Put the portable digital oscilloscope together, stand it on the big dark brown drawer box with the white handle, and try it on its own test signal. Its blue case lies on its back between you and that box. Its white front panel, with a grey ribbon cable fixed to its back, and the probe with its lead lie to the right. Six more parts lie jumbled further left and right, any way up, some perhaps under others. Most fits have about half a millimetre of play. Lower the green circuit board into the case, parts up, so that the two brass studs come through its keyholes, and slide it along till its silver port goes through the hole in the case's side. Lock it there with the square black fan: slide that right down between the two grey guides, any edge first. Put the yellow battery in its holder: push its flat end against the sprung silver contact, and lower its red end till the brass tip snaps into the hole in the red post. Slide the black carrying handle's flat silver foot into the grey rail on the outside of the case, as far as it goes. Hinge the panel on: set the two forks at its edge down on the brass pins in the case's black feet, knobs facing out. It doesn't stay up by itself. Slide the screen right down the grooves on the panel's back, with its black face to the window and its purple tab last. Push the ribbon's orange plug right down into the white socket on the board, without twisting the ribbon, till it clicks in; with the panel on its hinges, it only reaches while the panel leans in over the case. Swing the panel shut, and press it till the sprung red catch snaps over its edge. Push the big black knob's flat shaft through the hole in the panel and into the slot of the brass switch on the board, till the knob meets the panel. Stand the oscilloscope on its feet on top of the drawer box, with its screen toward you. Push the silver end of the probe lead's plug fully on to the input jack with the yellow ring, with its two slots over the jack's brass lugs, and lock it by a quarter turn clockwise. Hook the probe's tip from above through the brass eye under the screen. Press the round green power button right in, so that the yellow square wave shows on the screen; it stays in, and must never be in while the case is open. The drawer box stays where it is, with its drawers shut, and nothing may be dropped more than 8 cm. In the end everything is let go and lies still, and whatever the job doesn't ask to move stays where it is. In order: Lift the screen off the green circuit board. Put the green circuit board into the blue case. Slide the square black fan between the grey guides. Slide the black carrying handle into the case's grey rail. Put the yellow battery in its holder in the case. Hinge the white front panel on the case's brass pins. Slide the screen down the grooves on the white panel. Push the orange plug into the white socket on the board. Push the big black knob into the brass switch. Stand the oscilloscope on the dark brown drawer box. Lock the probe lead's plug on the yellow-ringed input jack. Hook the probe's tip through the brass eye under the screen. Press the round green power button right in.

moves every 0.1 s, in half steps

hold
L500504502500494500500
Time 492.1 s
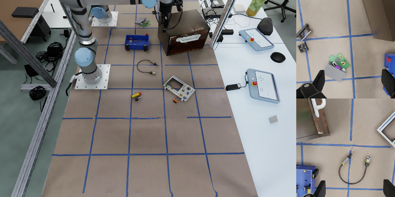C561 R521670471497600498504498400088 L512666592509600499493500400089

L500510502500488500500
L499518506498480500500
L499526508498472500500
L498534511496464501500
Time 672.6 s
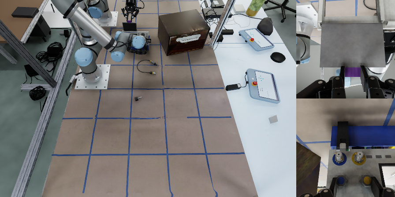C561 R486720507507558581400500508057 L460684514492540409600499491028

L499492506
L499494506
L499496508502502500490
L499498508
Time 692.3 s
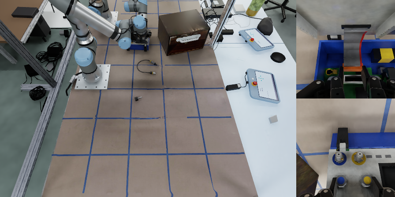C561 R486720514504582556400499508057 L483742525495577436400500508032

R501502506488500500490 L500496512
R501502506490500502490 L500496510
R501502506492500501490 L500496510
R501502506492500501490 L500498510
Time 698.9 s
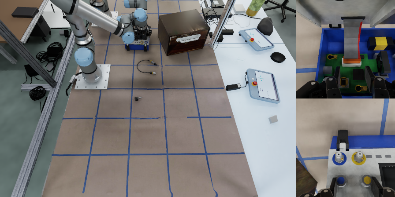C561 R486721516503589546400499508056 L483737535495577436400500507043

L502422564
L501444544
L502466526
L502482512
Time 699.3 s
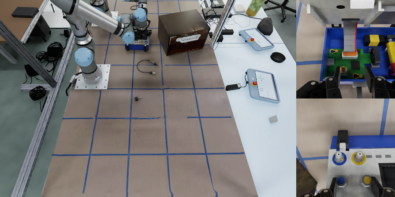C561 R486721516503589546400499508056 L483730541495577436400500507043

L503490506
L503494504
L502496502
hold
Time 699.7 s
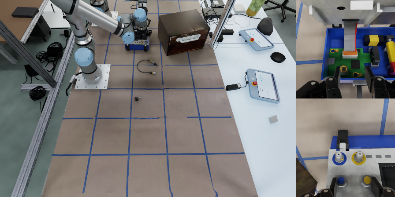C561 R486721516503589546400499508056 L484729542495577436400500508043

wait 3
L498502502501496504500
L498502511500488510500
L496504523501474522500
L492506540502458536500
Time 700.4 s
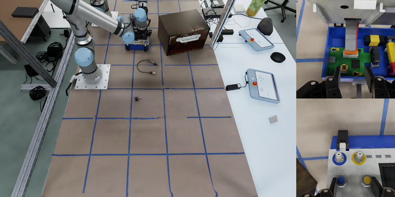C561 R486721516503589546400499508056 L484729543495576436400496503043

L488508553502444550500
L484508565502428564500
L481508574502418575500
L476508581501408583500
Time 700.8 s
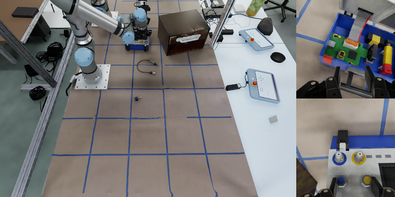C561 R486721516503589546400499508056 L483730550495576435407473476043

L472506581500402589500
L468506580500400591500
L466504576498400591500
L467504570500406587500
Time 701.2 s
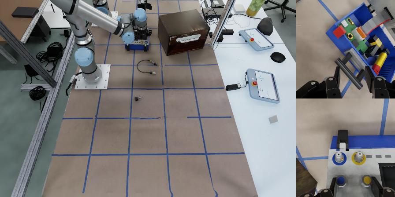C561 R486721516503589546400499508056 L479730560494574433440444444043

L467502562499412581500
L470502551497424571500
L474500541497436559500
L478500530499454545500
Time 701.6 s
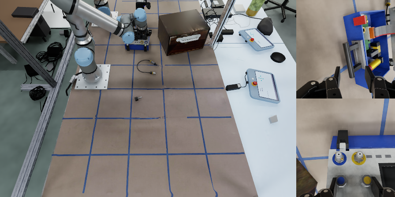C561 R486721516503589546400499508056 L476730567495571430480431431043

L485500519499470531500
L489502510499482518500
L493502505500492510500
L494502503501496504500
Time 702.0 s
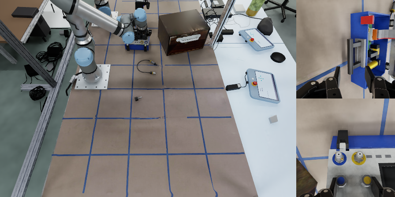C561 R486721516503589546400499508056 L475730568495571429494429430043

hold
hold
hold
hold
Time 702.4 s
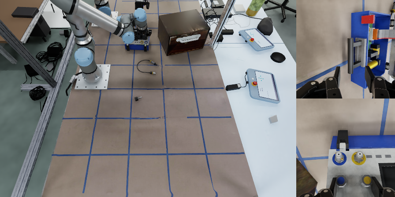C561 R486721516503589546400499508056 L474730569495571430494429429043

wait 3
R501504508484500501490
R501508518468500501490
R502514524454500503490
R503518530446500505490
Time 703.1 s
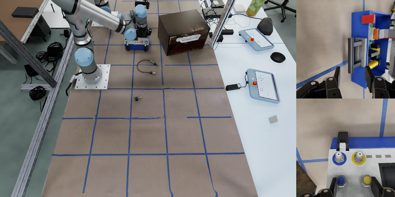C561 R486721517502593536400499508056 L474731569495571430494429429043

R503520530440500505490
R503522530438500504490
R502526528438500504490
R502526526440500504490
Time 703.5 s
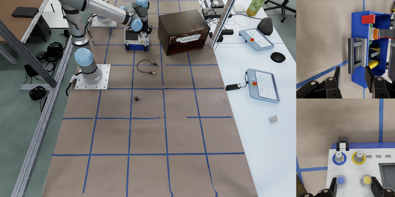C561 R487724521500599512400499508056 L474731569495571430494429429043

R501522520452500504490
R501522516456500503490
R500522514458498503490
R502520512460498502490
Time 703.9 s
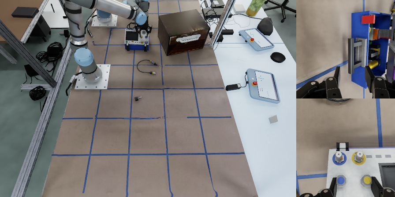C561 R487727523499600492400499509056 L474730569495571430494429429043

R502522510460498502490
R501520508462500504490
R501520508464500504490
R501518506468500503490
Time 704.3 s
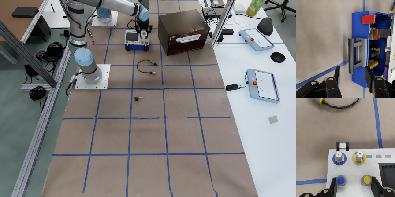C561 R487729524497597477400499509056 L474730569495571430494429429043

R499514504476500502490
R499512504478500501490
R498512502480500501490
R500512502480500501490
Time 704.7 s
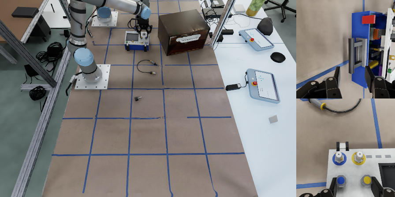C561 R487730525497595468400499509056 L474730569495571430494429429043

R500512502480498501490
R500512502482498501490
R500510502482498503490
R500510502484500503490
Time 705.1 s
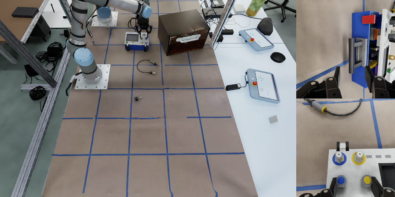C561 R487732525496592460400500508056 L474730569495571430494429429043

R500508502486500502490
R500508502488500502490
R500508502488500502490
R500508502488500500490
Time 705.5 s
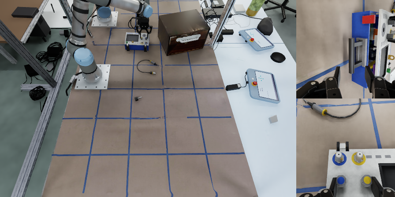C561 R487733526495590456400499509056 L474730569495571430494429429043

R500508502488500500490
R500508502488500500490
R500508500486500500490
R500508500488500502490
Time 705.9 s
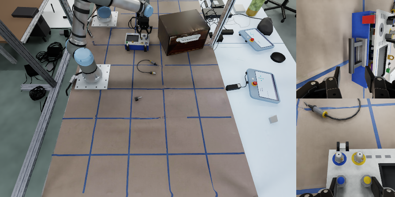C561 R487733526495587451400500509056 L474730569495571430494429429043

R500508500488498502490
R500508500488498502490
R500506500490498502490
R500506500492500501490
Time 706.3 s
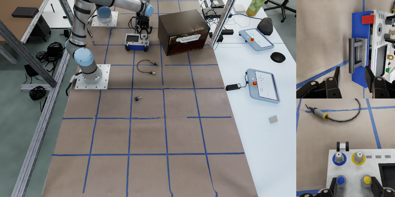C561 R487734526495585448400499508056 L474730569495571430494429429043

R500504500
hold
hold
R498504500
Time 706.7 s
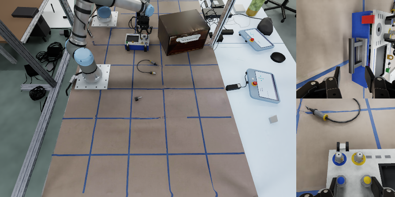C561 R487734526495584446400499509056 L474730569495571430494429429043

R498504500496500501490
R498504500494500501490
R498506500494500501490
R498506500492500501490
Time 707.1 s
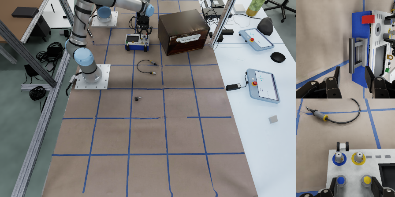C561 R487735526495583444400499509056 L474730569495571430494429429043

R500506500492500501490
R500506500492500501490
R500506500492500501490
hold
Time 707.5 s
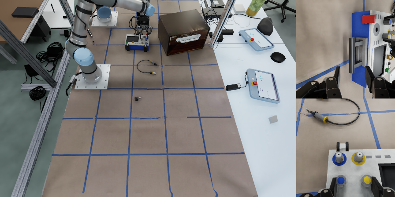C561 R487735526494581441400499509057 L474730569495571430494429429043

R500500500500500500490
hold
R500498500
R500496500
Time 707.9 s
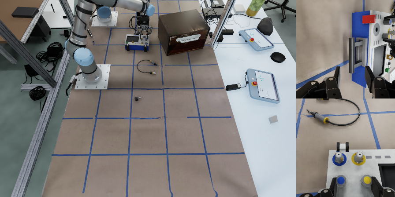C561 R487735526494580441400499509057 L474730569495571430494429429043

R498494500
R498492498
R498492498
R498494498
R500494498
R500494500
R502494500
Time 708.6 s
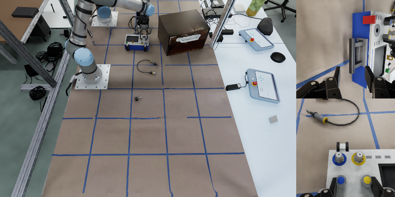C561 R487735526494581441400499509057 L474730569495571430494429429043

R502496500
hold
hold
hold
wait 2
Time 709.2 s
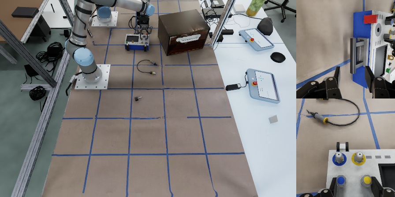C561 R487734526494581442400499509057 L474730569495571430494429429043

R500500500498500500514
R500500500498500500513
R500500500498500500513
R500500500498500500513
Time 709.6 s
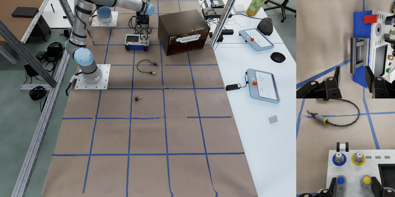C561 R487734526494581441400499509064 L474730569495571430494429429043

R500490502498500500512
R498480500
R498450498
R497422496
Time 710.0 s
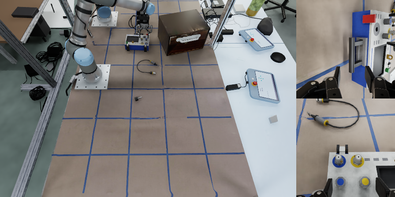C561 R487732526494580441400499509069 L474730569495571430494429429043

R497400478
R494388462
R494412462
R495438470
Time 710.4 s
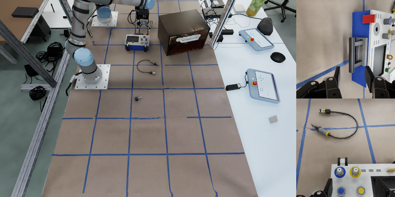C561 R487720523494580441400499509069 L474730569495571430494429429043

R497464480
R498482488
R499492494
R499496496
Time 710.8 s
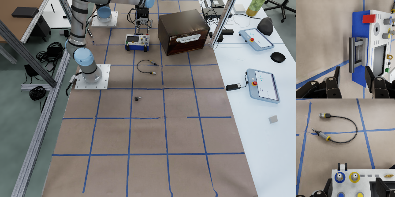C561 R486717521494580441400499509069 L474730569495571430494429429043

hold
hold
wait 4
R502502498500500502500
R503504491503498504500
